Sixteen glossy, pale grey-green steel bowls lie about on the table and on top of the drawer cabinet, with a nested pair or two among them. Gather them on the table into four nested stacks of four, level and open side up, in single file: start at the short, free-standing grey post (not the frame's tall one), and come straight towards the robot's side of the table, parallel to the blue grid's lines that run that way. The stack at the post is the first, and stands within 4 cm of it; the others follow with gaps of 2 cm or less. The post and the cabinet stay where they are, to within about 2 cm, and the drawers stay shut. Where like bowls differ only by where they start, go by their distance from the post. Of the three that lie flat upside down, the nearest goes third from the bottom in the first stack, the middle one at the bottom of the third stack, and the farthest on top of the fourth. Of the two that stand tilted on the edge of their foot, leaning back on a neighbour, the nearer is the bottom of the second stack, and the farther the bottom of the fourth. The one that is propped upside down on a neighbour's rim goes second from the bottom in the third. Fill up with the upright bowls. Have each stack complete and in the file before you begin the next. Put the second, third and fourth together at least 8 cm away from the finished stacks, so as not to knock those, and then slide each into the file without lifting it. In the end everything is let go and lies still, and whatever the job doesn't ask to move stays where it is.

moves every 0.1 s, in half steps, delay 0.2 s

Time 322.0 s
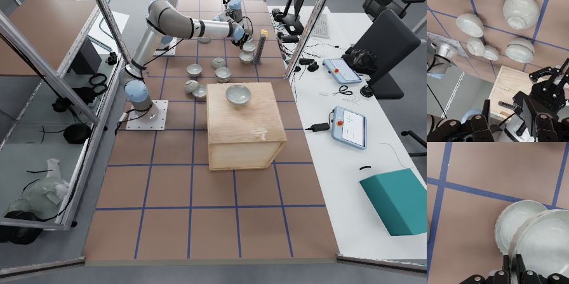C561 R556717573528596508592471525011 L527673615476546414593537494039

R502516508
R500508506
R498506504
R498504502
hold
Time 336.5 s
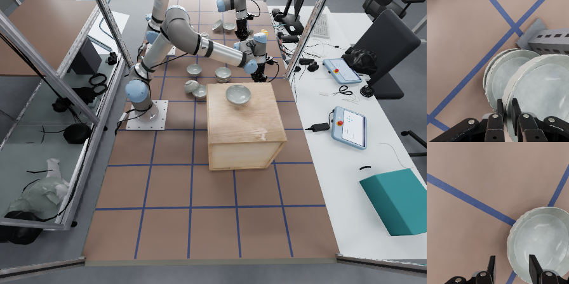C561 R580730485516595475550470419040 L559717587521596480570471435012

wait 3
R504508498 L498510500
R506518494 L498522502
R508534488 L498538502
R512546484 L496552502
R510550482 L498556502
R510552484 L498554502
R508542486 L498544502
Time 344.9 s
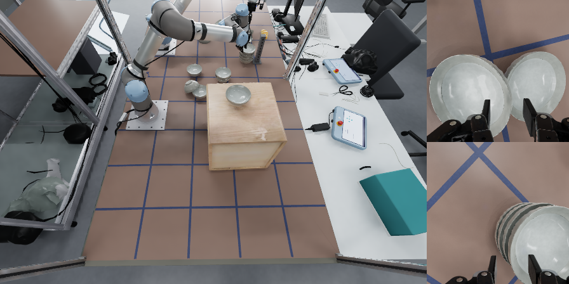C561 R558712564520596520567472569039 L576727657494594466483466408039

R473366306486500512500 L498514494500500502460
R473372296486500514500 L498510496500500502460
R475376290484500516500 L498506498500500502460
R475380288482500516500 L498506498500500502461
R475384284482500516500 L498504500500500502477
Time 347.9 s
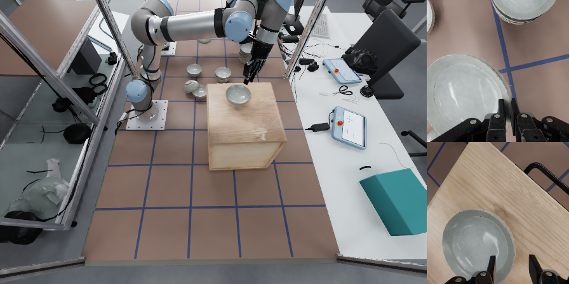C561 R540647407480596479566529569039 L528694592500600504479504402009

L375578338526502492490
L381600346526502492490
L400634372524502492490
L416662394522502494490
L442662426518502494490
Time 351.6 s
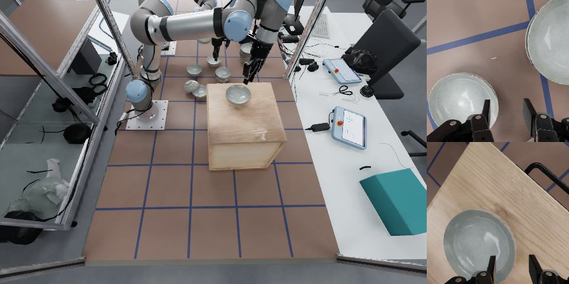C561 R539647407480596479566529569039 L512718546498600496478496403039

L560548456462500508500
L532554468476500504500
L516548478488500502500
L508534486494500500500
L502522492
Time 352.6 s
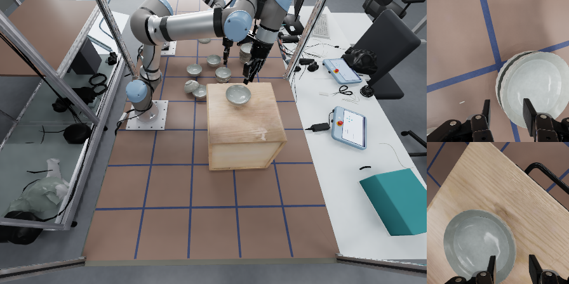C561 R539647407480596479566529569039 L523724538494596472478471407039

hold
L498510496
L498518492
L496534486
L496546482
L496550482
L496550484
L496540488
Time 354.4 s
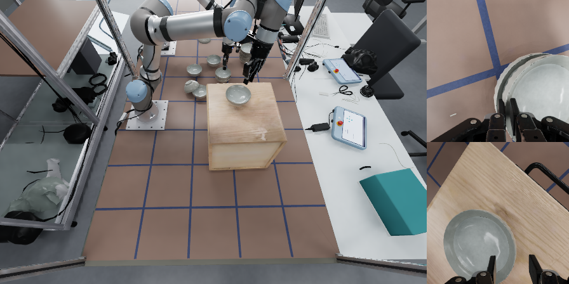C561 R539647407480596479566529569039 L523734535494596472478471407009

L500500500500500500490
L500492500
L500484500
L500454500
L500424500
L492392526
L482370552
L462376604
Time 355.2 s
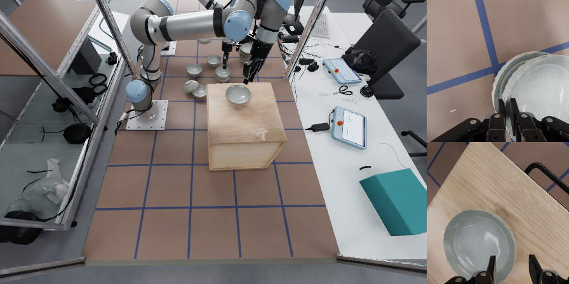C561 R539647407480596479566529569039 L522728535493596472478471407009

L447390648
L429420682
L421444704
L419484702
L423518694
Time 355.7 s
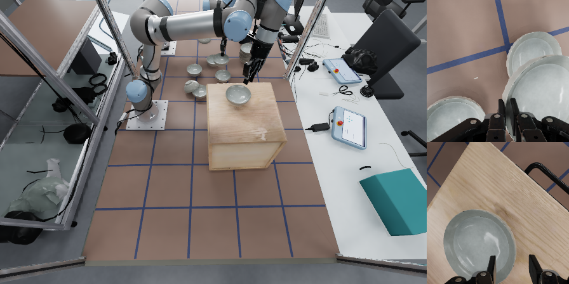C561 R539647407480596479566529569039 L515712554494596471478471407009

L441552648
L456574604
L474568562
L486558534
L494538516
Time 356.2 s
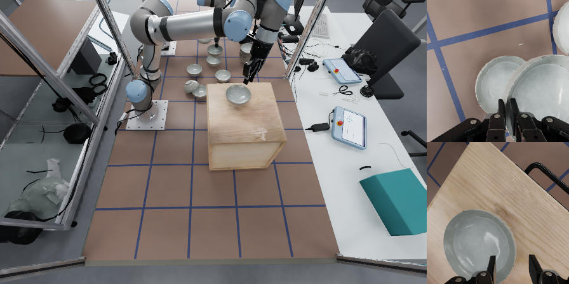C561 R539647407480596479566529569039 L507716576494596471478471407009

L498524508
L500512504
L500506504
hold
hold
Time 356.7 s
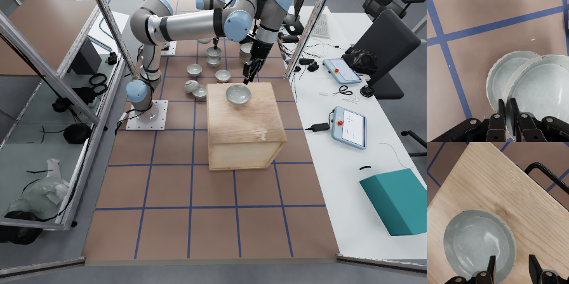C561 R539647407480596479566529569039 L505722579494596471478471407009

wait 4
L498510498
L498522496
L496538496
L496550494
L498552496
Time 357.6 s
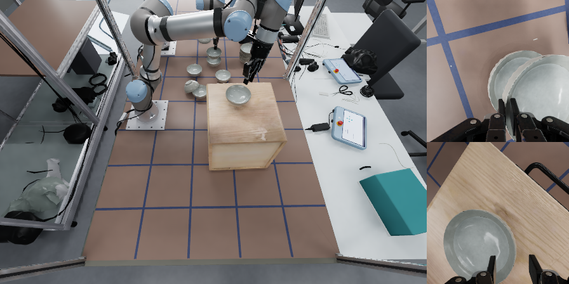C561 R539647407480596479566529569039 L505723580494596472478471407009

L498552496
L498542496
L498532498
L498522498498500500522
L500514498498500500522
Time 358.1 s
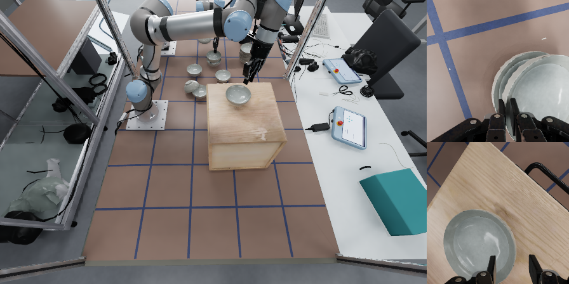C561 R539647407480596479566529569039 L505730579494596472478471407009

L500508498498500500522
L500504498498500500522
L500494500500500500510
L500486502
L502454510
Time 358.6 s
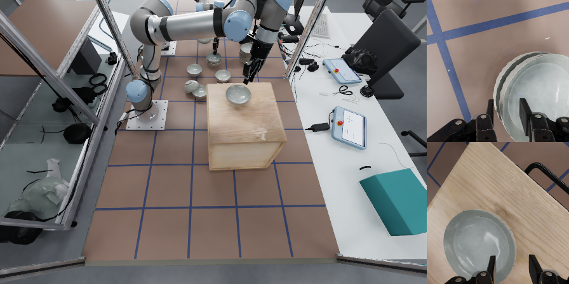C561 R539647407480596479566529569039 L505733579494596471478470407031

L502424518
L478404506500500500508
L454392492500500500508
L410408456500500500508
L372424424500500500508
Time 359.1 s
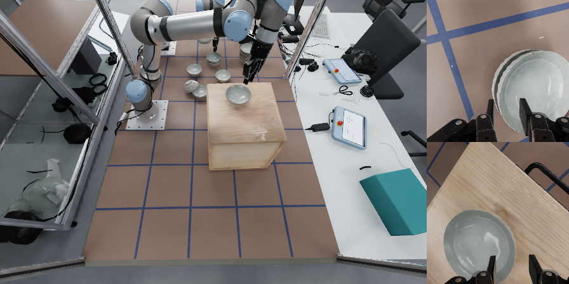C561 R539647407480596479566529569039 L504724580494595471478470407031

L344456395
L326480377
L334520373
L348554375
L388576398
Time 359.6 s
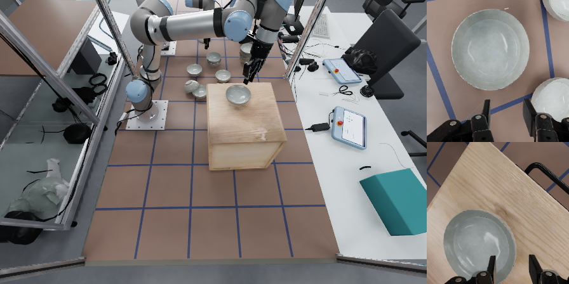C561 R539647407480596479566529569039 L483716567494596471478470407039

L422590422
L454576448
L474560466
L486538480
L492522488
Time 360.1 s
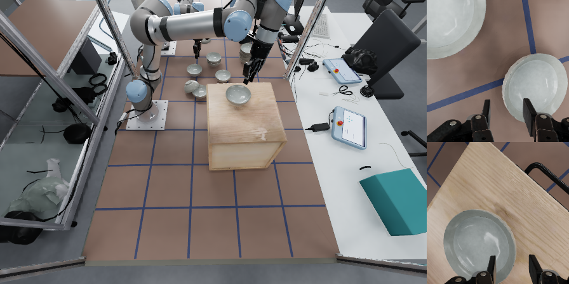C561 R539647407480596479566529569039 L470727555494596471478470407039

L496512494
L498506496
hold
hold
hold
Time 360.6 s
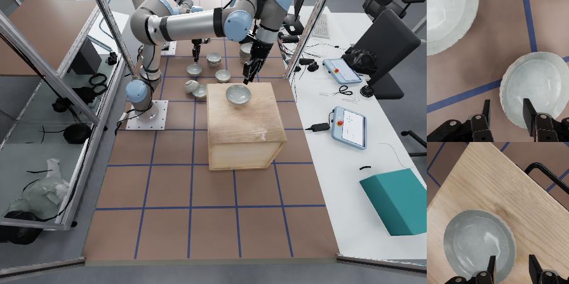C561 R539647407480596479566529569039 L469730553494596471478470407039

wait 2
L500506498
L498516494
L498532490
L496546486
L496550484
L496550484
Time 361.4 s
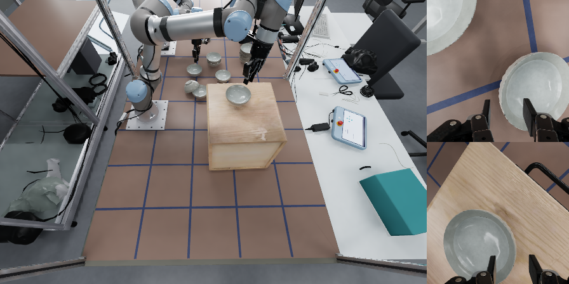C561 R539647407480596479566529569039 L469732552494595471478470407039

L496540488
L498532490
L498522494
L498514496
L498508498500500500460
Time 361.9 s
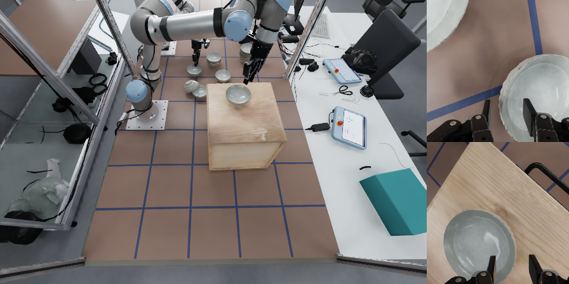C561 R539647407480596479566529569039 L468738550494595471478470407039

L498504500500500500460
L500502500500500500460
hold
L500500500500500500478
L500500500500500500489
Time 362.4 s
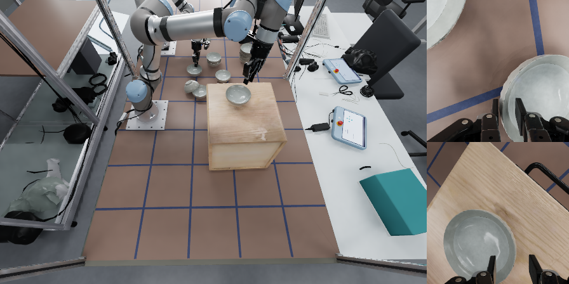C561 R539647407480596479566529569039 L468739550494595471478470407016

L500500500502500500489
L500500500502500500490
L500492500
L500484502
L506450506500498500490
L512414508500496500490
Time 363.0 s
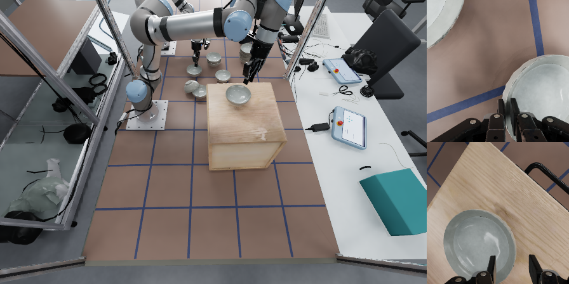C561 R539647407480596479566529569039 L468739550493596472478471407010

L538382532500488500490
L564360556500482500490
L594360584500476500490
L616364604500472500490
L634380622500470498490
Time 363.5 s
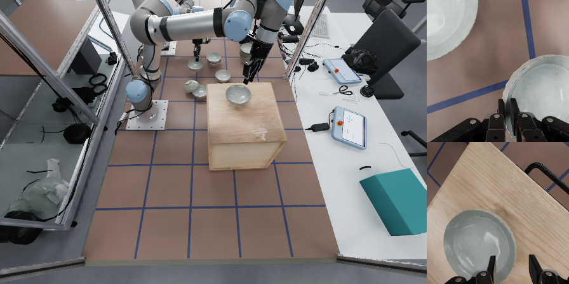C561 R539647407480596479566529569039 L473725554495596472483471406010

L646394631500468498490
L640432625500472498490
L630468618498476500490
L596510590498482500490
L566542562498486500490
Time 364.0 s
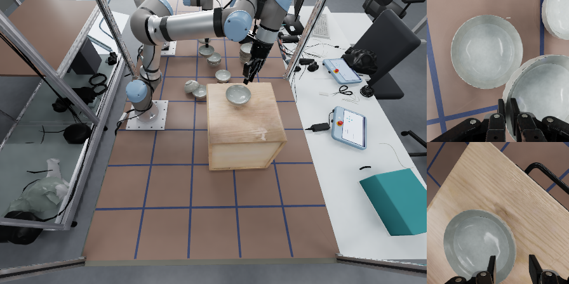C561 R539647407480596479566529569039 L493710572499596471498471404010

L538548536500492500490
L522546520
L510532510
L504520506
L502510504
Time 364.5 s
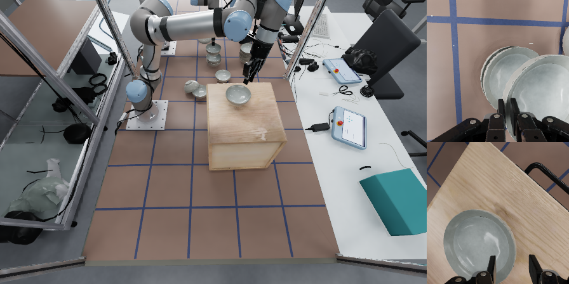C561 R539647407480596479566529569039 L501715579501596471503471404010

L502506502
hold
hold
hold
hold
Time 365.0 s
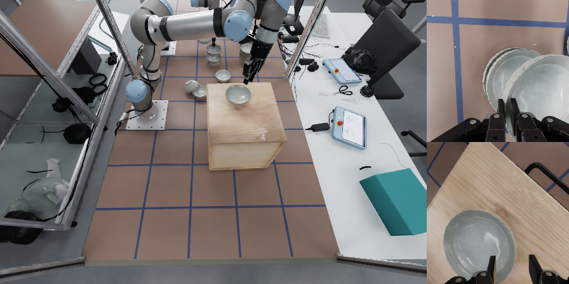C561 R539647407480596479566529569039 L502716579501596471503471404010

hold
R498510496 L500510502
R496520494 L502520504
R494536490 L502536506
R490548486 L504548506500500498490
R490550484 L502550504
R490550484 L502550502
R492542488 L500540500
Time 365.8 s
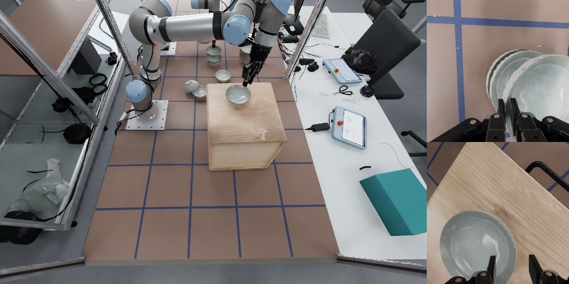C561 R539651407480596479566529570039 L502720580501596471503471404010

R494532490 L500530500
R496522494 L500520500500502500522
R496514496 L500512500500500500522
R498506496500500500461 L500508498500500500522
R498502498500500500461 L500504498500500500522
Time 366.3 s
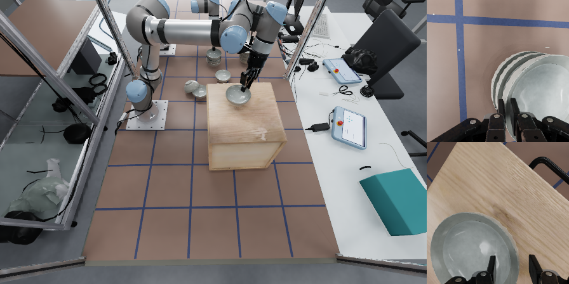C561 R538657405480596479566529570039 L502726580502596471503471404010

R500500498500500500461 L500494500500500500510
L498486502
R500500498500500500475 L498458514
R500500498500500500489 L498432524
R500500498500500500489 L488414560504500500540
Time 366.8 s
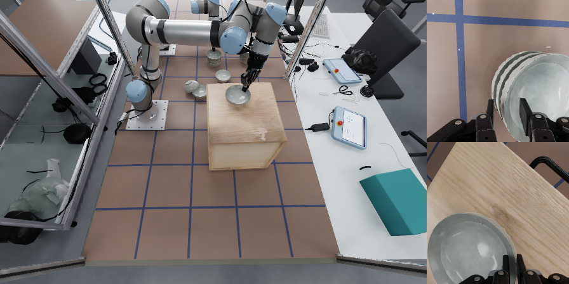C561 R537657405480596479566529570011 L502726581501596471503471404032

R500500498500500500489 L480404592508500500540
R500492500 L464418634514500500540
R500484500 L453432666520500500540
R496460516500504498490 L445454688522500500526
R494438532500510496490 L437472700526500502509
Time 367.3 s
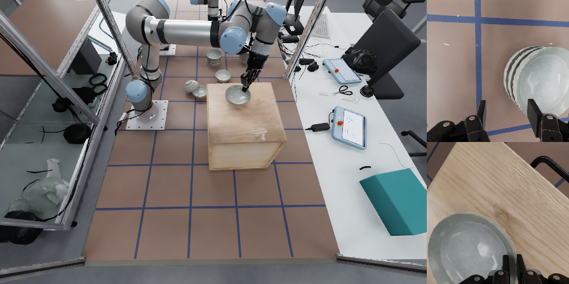C561 R537657405480596479566529570011 L500715591501597474503474404057

R484438572500522494490 L433488706526500502500
R476442610500532490490 L431500708528500502500
R465460654500546488490 L431514708526500502500
R457476688502558484490 L431526708526500502500
R451494712502570484490 L437552686522500502500
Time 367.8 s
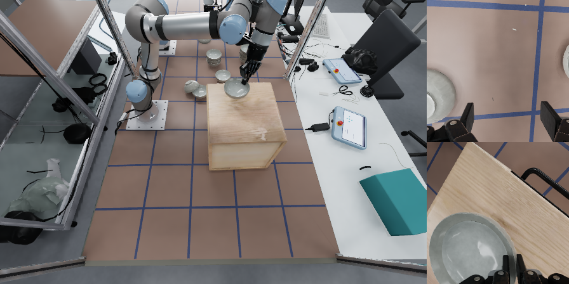C561 R536650411481596481572527564011 L491711621501599487503487401074

R447508724504578484490 L445574666520500502500
R445518730504584484490 L458586618514500502500
R443524734506590484490 L472592576510500502500
R443530734506594484490 L484576542506500500500
R443534734508598486490 L490560520
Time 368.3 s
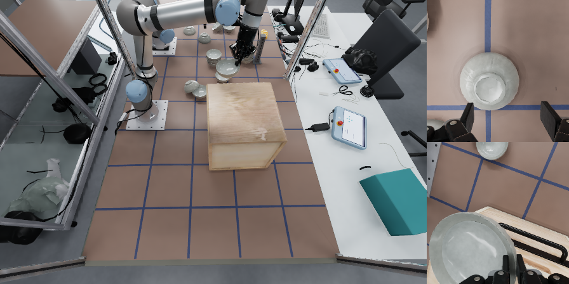C561 R529649442483598488592520534011 L483719647500600498503498400074

R443536734508602488490 L496538510
R443538734510604490490 L498522504
R443544734510606494490 L498512502
R443546734510606496490 L500506502
R443554732512606498490 L500502500
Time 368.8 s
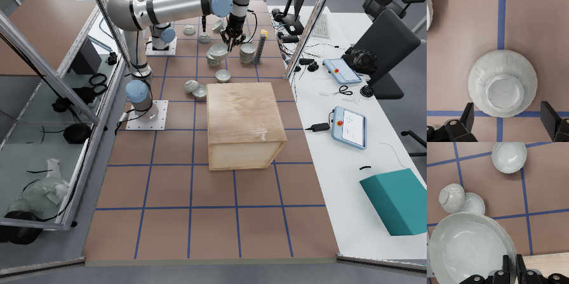C561 R521654477488599499598512485011 L481728651501600500503500400074

R443562730512606500490
R445572726514604502490
R445580722514602504490
R447596716516600508490
R449612710516596510490
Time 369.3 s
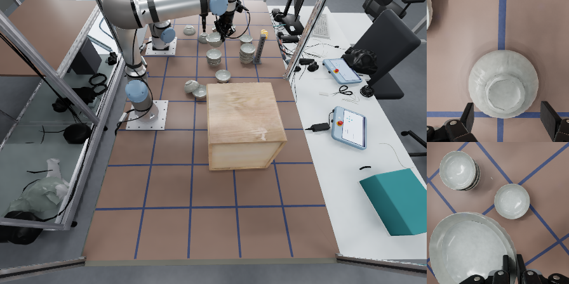C561 R513663514493599512572513432011 L481728651501600500503500400074

R451634694516592512490
R453652680516588512490
R459674652514580514490
R464692628514574514490
R474686592512560512490
